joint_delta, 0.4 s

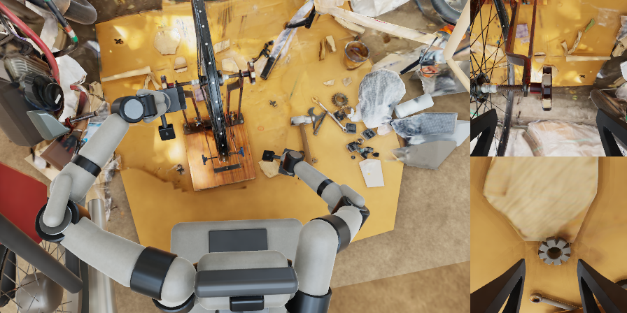R joints -27 35 -54 -80 -17 45 -50, 422 -215 26, -1 -1 -100, 96 -29 -1, 47. L joints -75 60 -59 -101 -49 -39 -54, 523 223 446, 52 8 -85, -17 99 -1, 89. Camera 23 24 1359, 32 -2 -95, -2 -100 1

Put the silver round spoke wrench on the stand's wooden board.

R511481512529490482508499 L500500500500500500500501
